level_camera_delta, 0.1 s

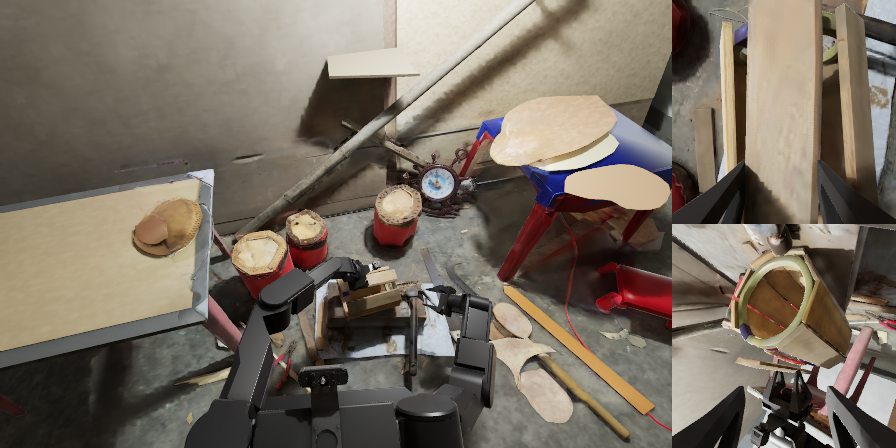R 312 1143 599, -76 47 46, -30 37 -88, 54. L 73 1133 668, 41 89 22, 23 14 -96, 46. Camera 1430, -2 76 65, 100 3 0

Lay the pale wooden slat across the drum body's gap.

R500500500500500500501 L499512495499500500493
